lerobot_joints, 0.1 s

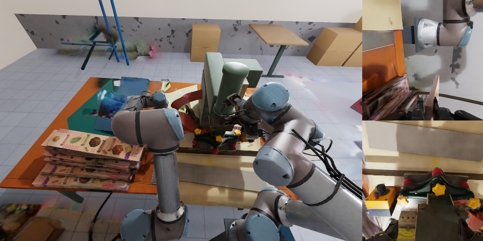R joints -41 -55 -111 -87 69 45, 373 -161 413, 46 -2 -89, -2 100 -3, 87. L joints -80 -122 -84 -129 119 -82, 402 311 169, -87 34 -37, -37 5 93, 16. Camera -87 72 920, 68 1 -73, 4 -100 2
{"right_j1.pos": -41.1, "right_j2.pos": -54.7, "right_j3.pos": -110.7, "right_j4.pos": -86.9, "right_j5.pos": 69.1, "right_j6.pos": 44.8, "right_grip.pos": 100, "left_j1.pos": -79.7, "left_j2.pos": -122.2, "left_j3.pos": -84.3, "left_j4.pos": -128.9, "left_j5.pos": 118.9, "left_j6.pos": -81.8, "left_grip.pos": 18}

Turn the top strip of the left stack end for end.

{"right_j1.pos": -41.1, "right_j2.pos": -54.7, "right_j3.pos": -110.7, "right_j4.pos": -86.9, "right_j5.pos": 69.1, "right_j6.pos": 44.8, "right_grip.pos": 100, "left_j1.pos": -79.7, "left_j2.pos": -122.2, "left_j3.pos": -84.3, "left_j4.pos": -128.9, "left_j5.pos": 118.9, "left_j6.pos": -81.8, "left_grip.pos": 0}
